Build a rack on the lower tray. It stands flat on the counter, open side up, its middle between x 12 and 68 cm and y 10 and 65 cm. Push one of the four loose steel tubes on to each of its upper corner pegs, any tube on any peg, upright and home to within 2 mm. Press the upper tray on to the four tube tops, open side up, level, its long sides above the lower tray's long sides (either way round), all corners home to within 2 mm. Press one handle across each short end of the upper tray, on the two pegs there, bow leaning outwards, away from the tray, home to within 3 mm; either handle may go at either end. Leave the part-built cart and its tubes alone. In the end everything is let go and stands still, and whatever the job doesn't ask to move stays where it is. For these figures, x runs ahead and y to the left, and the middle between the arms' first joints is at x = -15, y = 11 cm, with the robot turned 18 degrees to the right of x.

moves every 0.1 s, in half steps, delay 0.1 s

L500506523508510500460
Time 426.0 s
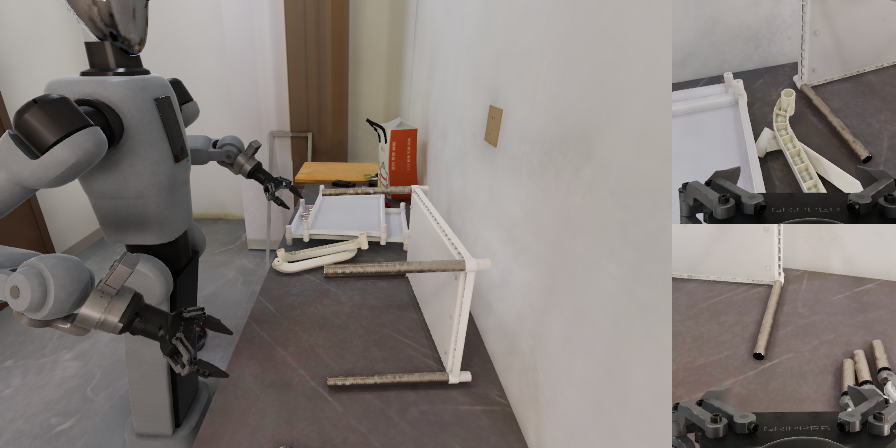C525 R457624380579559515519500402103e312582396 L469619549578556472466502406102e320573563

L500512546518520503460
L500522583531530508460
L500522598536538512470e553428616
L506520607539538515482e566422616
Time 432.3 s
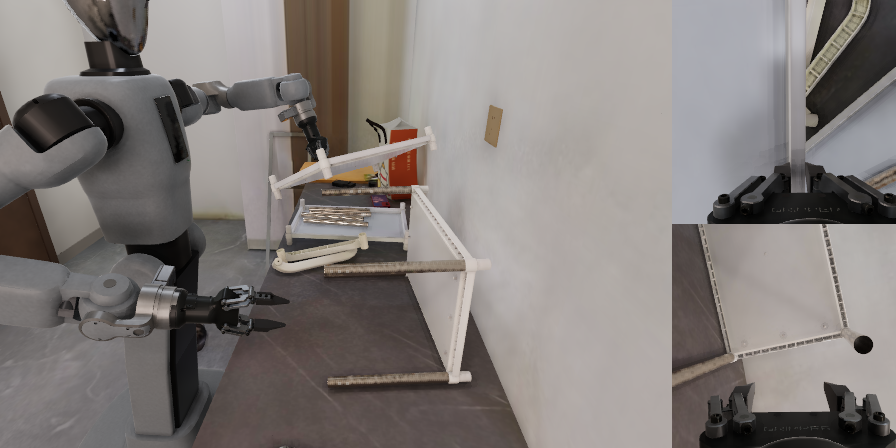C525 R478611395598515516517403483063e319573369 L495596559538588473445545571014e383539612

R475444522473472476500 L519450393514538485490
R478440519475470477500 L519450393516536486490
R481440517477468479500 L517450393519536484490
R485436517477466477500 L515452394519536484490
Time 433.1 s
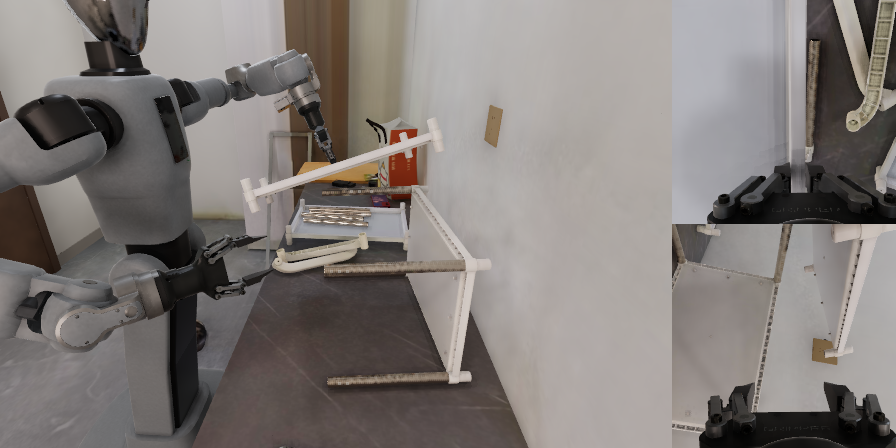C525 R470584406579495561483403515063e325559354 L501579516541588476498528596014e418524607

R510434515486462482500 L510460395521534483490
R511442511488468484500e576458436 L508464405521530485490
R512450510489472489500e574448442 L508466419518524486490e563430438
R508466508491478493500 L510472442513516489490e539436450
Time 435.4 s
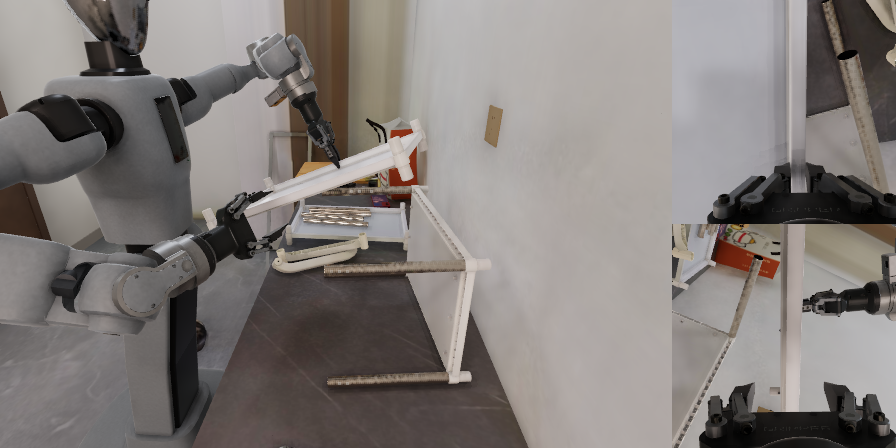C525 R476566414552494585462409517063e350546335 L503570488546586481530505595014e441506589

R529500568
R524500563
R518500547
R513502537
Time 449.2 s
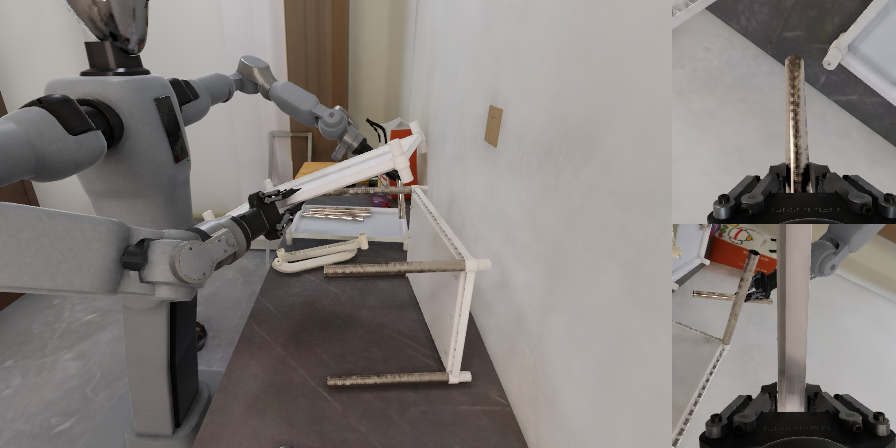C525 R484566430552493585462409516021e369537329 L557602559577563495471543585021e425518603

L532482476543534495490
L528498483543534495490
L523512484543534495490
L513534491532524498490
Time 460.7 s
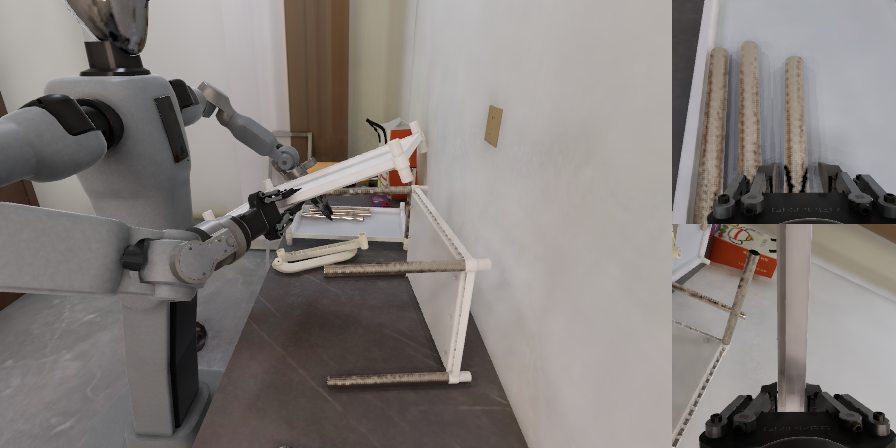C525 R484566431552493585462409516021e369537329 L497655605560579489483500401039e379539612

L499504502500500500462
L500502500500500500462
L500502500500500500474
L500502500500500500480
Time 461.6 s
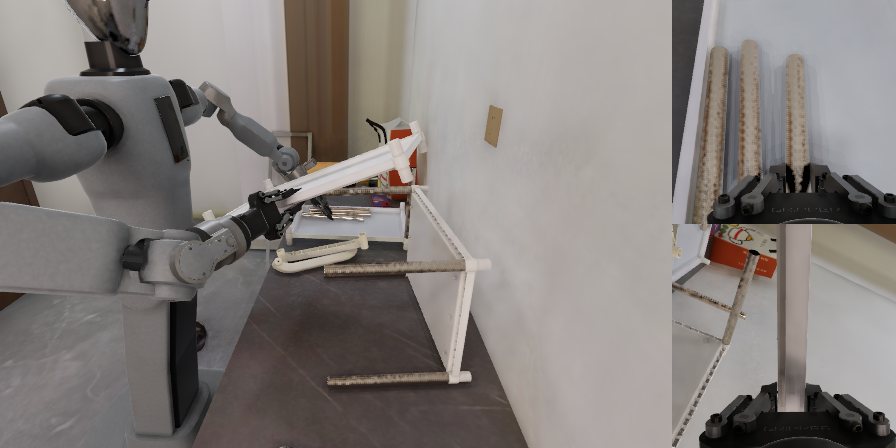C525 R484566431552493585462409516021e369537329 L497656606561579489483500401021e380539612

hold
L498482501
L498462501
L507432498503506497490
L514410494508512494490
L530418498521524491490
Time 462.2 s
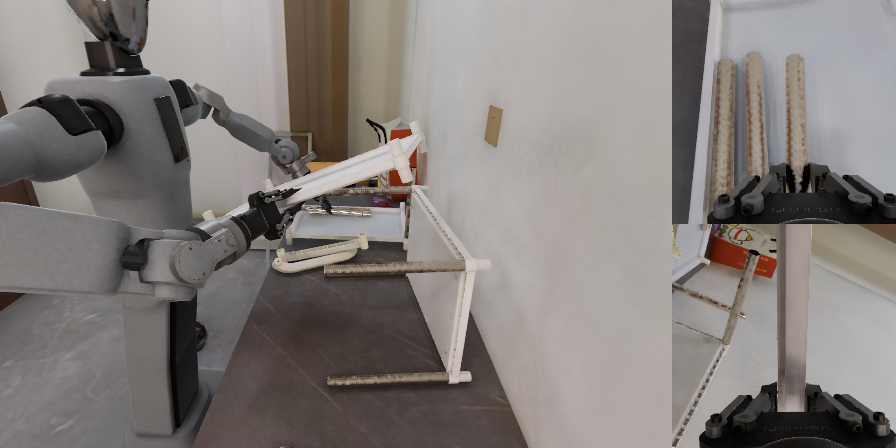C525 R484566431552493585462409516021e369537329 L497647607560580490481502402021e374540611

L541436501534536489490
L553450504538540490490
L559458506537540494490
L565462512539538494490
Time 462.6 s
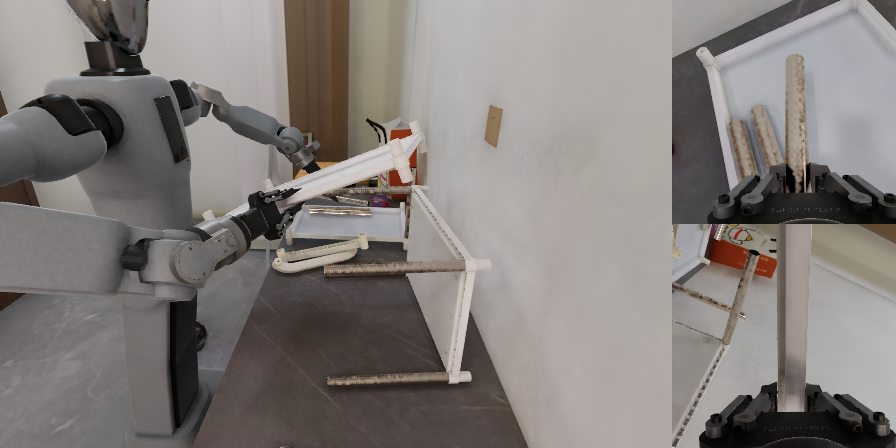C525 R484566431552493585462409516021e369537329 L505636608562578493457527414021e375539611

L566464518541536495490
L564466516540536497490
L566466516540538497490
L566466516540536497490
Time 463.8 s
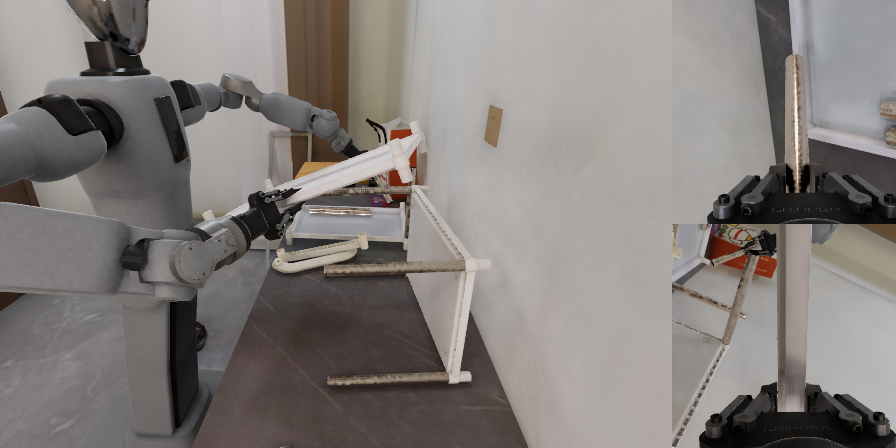C525 R484566431552493585462409516021e369537329 L544616617569572511427566519021e405532611

L557458518542532499490
L556458515544532500490
L554458515543534502490
L553460512543534502490
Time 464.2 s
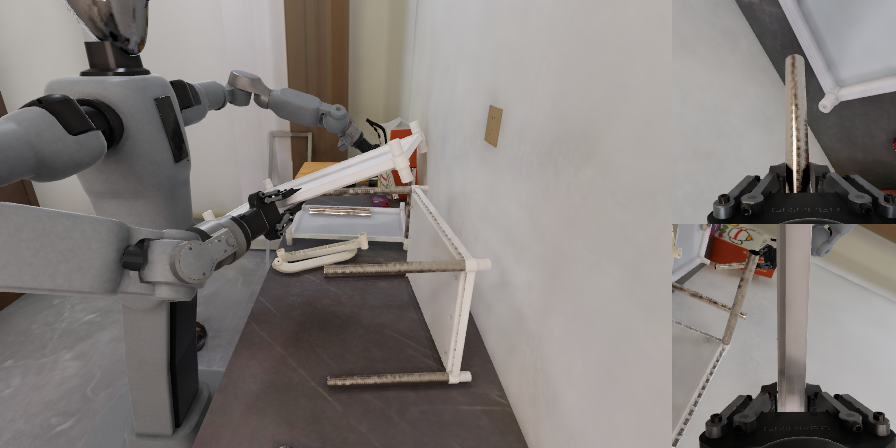C525 R484566431552493585462409516021e369537329 L555608620572568516437553557021e414529609

L552460516543532502490
L546470513543532503490
L546470513543532503490
L539490511542532505490
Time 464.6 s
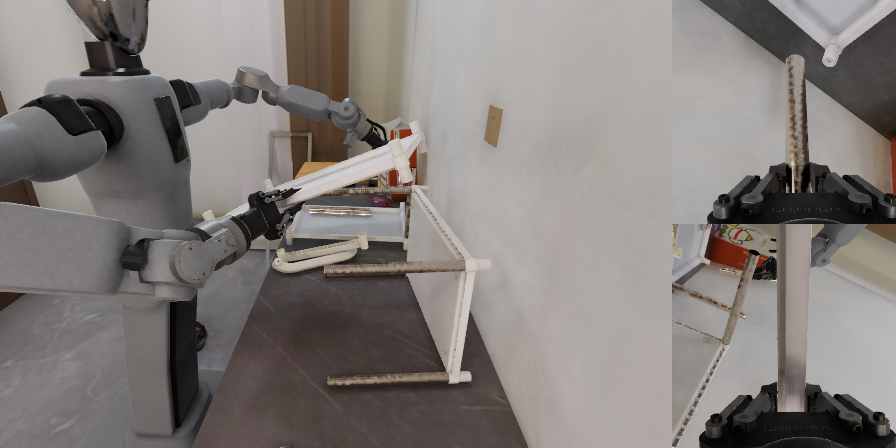C525 R484566431552493585462409516021e369537329 L565601622575564518455528585021e421527606

L532504511544532506490
L518526509532522505490
L507544506520514503490
L500540506510506503490
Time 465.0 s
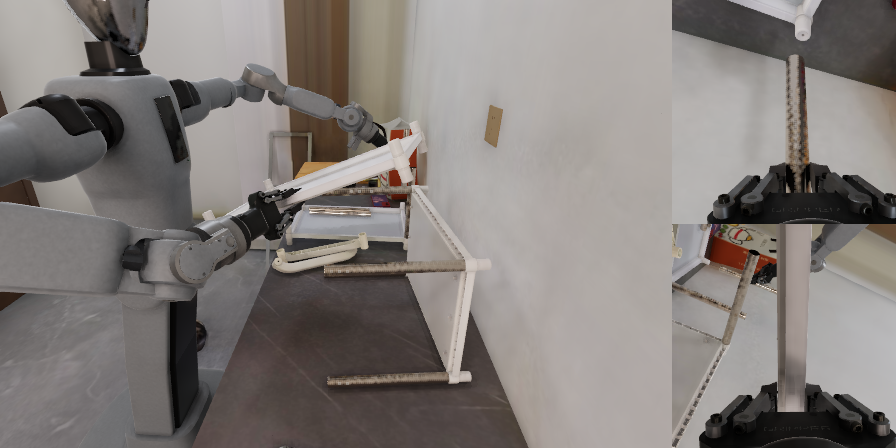C525 R484566431552493585462409516021e369537329 L571604623576561520473503596021e427525603

L499528504
L504510501
L502504499
hold
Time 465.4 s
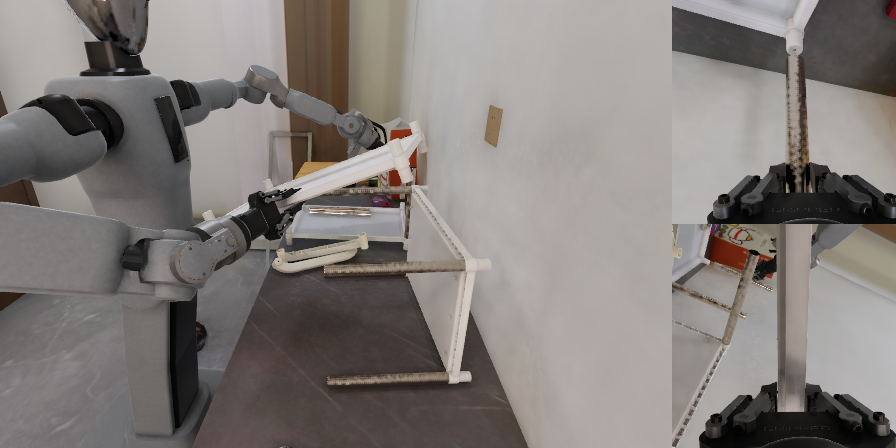C525 R484566431552493585462409516021e369537329 L571609623576562520474500597021e429526602

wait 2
L501502498
L501508498
L501512498
L500508500
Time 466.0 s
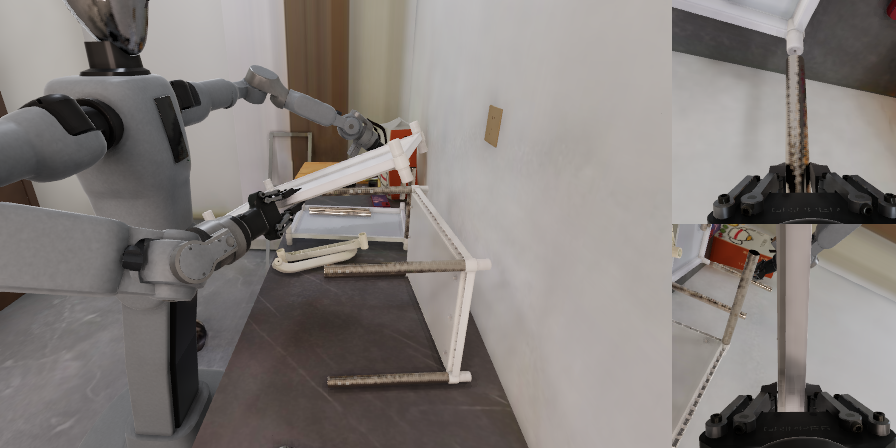C525 R484566431552493585462409516021e369537329 L571610623576561520474500597021e429526602

L499508502
L500510500
L500514500
L500510500
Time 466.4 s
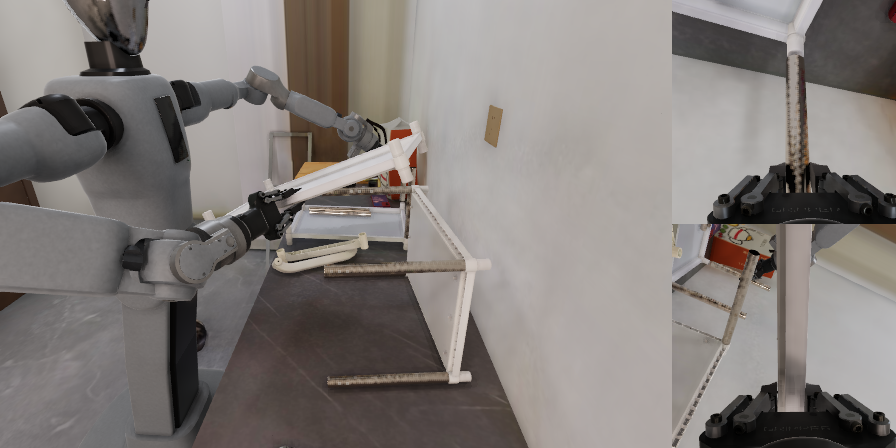C525 R484566431552493585462409516021e369537329 L571612623576561520474500597021e430527601

L501510502
L504510501
L502508501
L501506502
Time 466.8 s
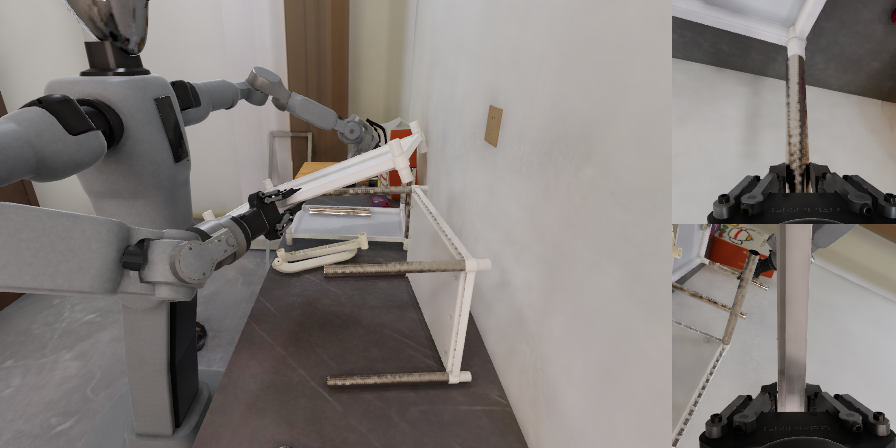C525 R484566431552493585462409516021e369537329 L572614623576561520474500597021e431528601

L505508504
L504512501
L502512501
L500512500
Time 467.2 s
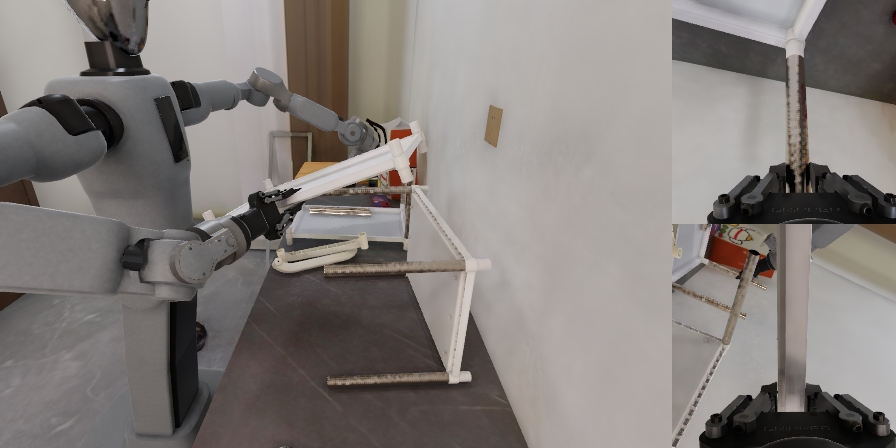C525 R484566431552493585462409516021e369537329 L572616623576561521474500596021e433528600

L500512500
L500512500
L498512499
L498508499
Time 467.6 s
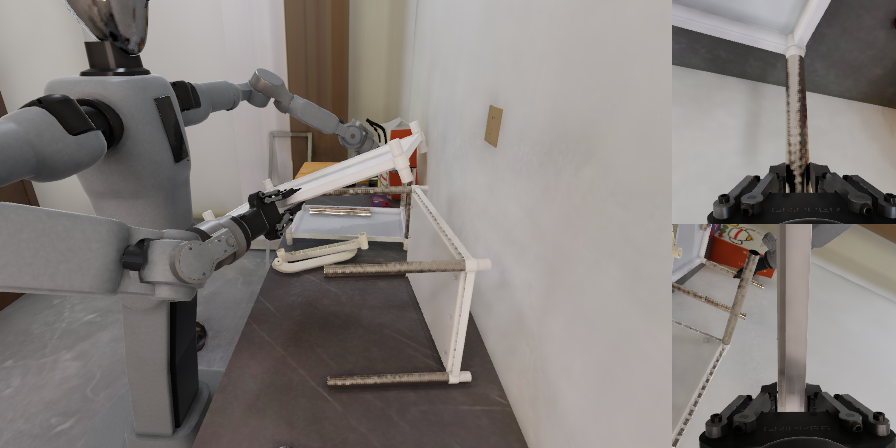C525 R484566431552493585462409516021e369537329 L572618623576561520474500597021e434529600

L498510499
L496512499
L496514499
L496512499
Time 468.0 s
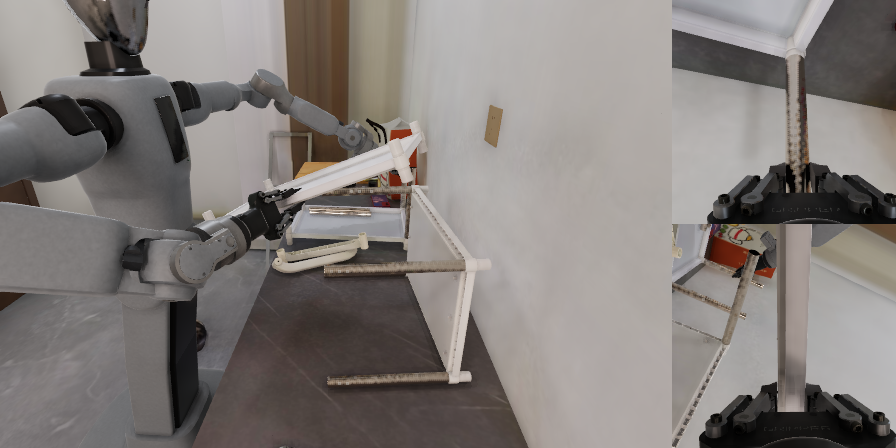C525 R484566431552493585462409516021e369537329 L572619623577561521474500596021e434529599

L494512498
L492516498
L492518500e507494496
L490518497e507492496
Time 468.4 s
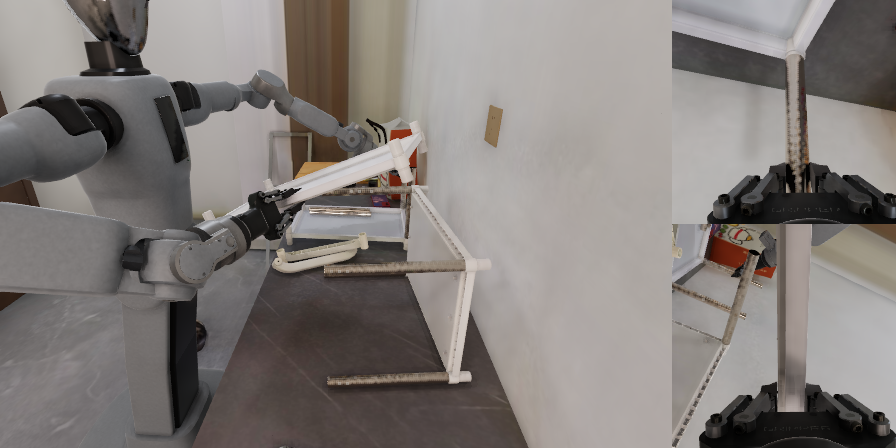C525 R484566431552493585462409516021e369537329 L572620624577560521474501596021e434530599

L488522497
L488524499
L490522497
L488522497
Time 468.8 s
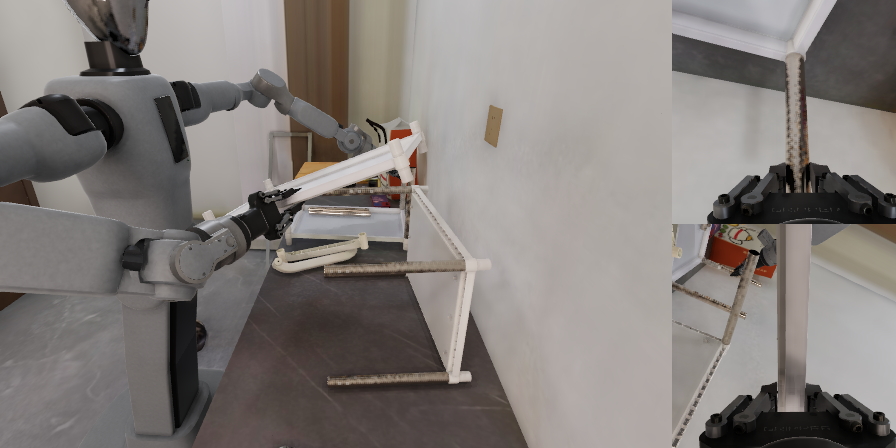C525 R484566431552493585462409516021e369537329 L572621624577560521474501596021e435529599

L500500500500500500490
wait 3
L498502499500500500524
L498502499500500500524
L498502499500500500520
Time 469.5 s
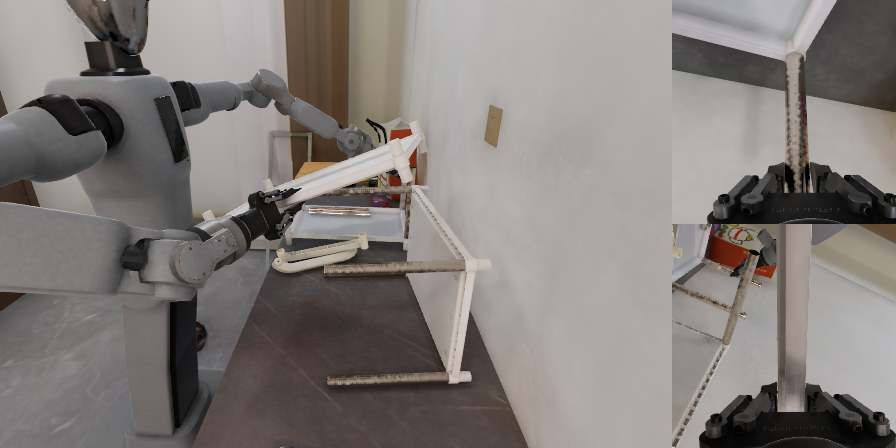C525 R484566431552493585462409516021e369537329 L572621624578560521474501596031e435529599

L500502500500500500506
hold
hold
hold
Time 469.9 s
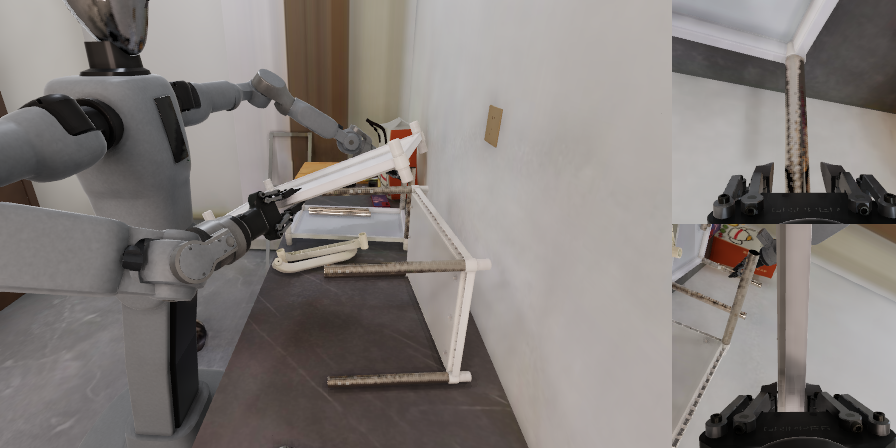C525 R484566431552493585462409516021e369537329 L572622624577560521474501596043e434529599

L483494495
L463492490
L433494481496498501500
L415494470492498500500
L407492470471486498500
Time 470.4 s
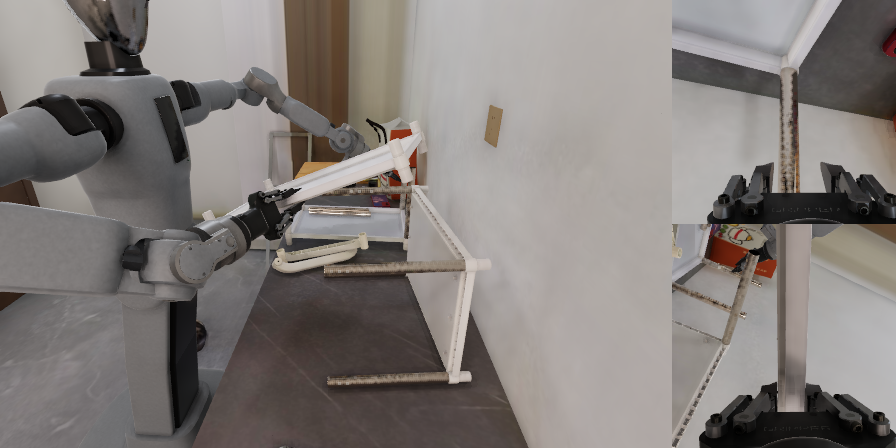C525 R484566431552493585462409516021e369537329 L562620623577560522472502596043e425528604

L404492472452476499500
L412488480449474496500
L416490487452472495500
L423500493452470493500
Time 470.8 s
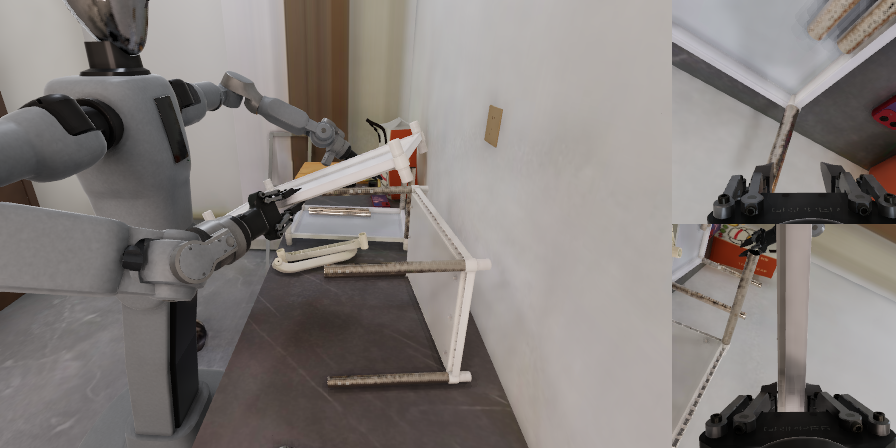C525 R484566431552493585462409516021e369537329 L542619621574565516455531584043e403532611

L431502494451470491500
L440510498453470491495
L448514500453468491495
L459522499453468491500
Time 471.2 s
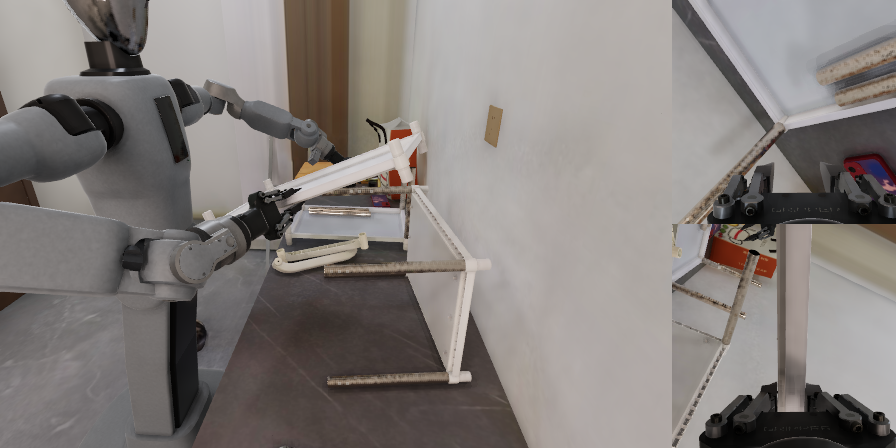C525 R484566431552493585462409516021e369537329 L527622621575565510441560555041e386538612

L465530501454468494500
L475536501454468495500
L481538503454468495500
L489542509455468498500
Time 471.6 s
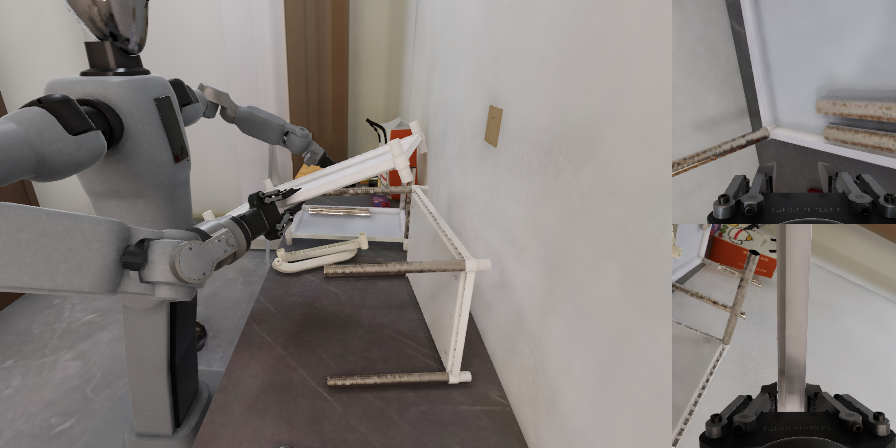C525 R484566431552493585462409516021e369537329 L521628620576564505436575515039e381541612

L495546509454466500500
L506544508456466502500
L509544507455468504500
L512536508456468509500
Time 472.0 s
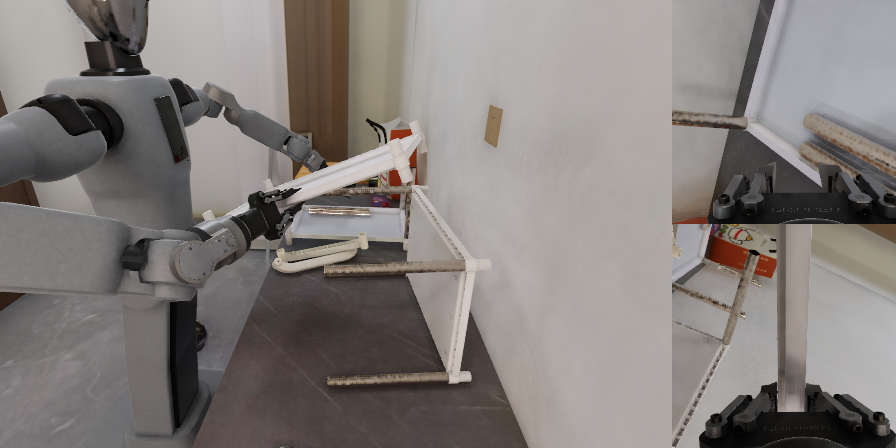C525 R484566431552493585462409516021e369537329 L521637620575566500437572471039e386539612

L508534508458468511500
L499520504459468514500
L483516502460468518500
L466500495460464516500
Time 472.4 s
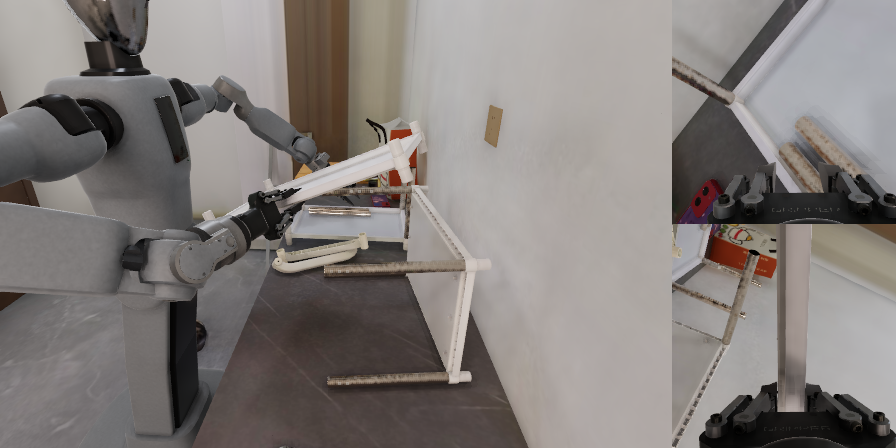C525 R484566431552493585462409516021e369537329 L521644620569572495443550435039e394535612

L455486490463462515500
L440480477461460512500
L438472470462458510500e397576484
L442480470463456506500e410566479
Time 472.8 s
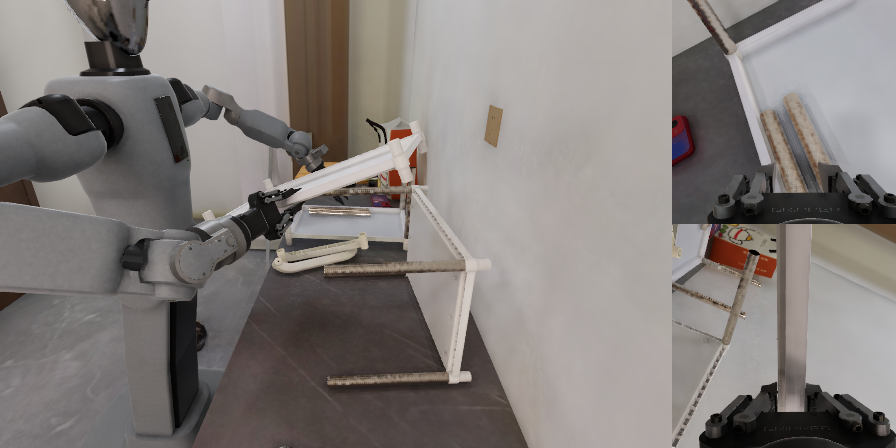C525 R484566431552493585462409516021e369537329 L508643619561579495463523410039e382544612

L455488469465456501500
L481512478475468499500
L502534484485480500500e510498503
L512532493494492500500e530474512
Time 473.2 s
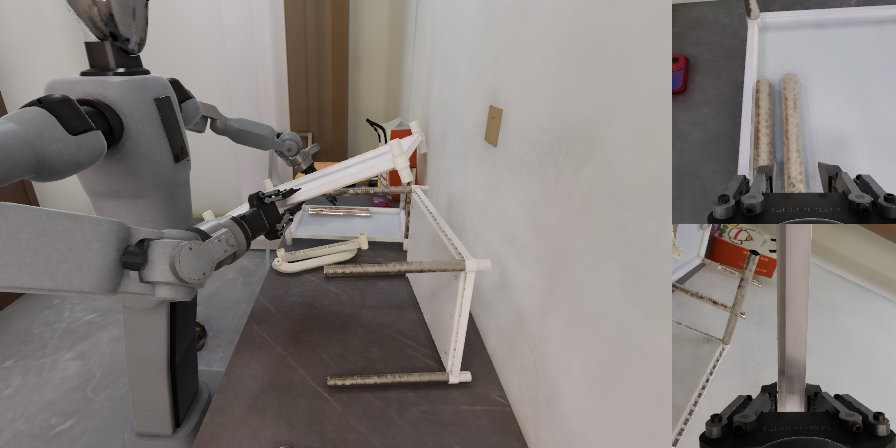C525 R484566431552493585462409516021e369537329 L501643615561579494489501401039e370554608

L508528502
L503518505
L501504502
hold
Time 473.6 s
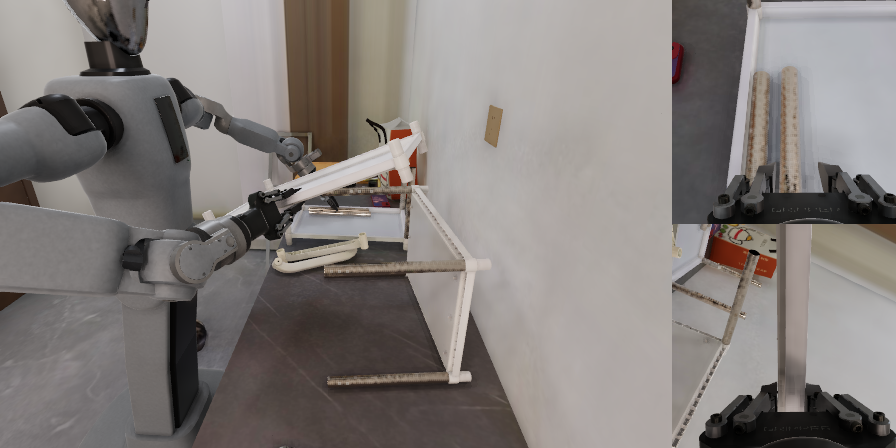C525 R484566431552493585462409516021e369537329 L502648614561579494491500400039e374550610

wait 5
L508512500
L514522502
L511524505
L505520505e527478507
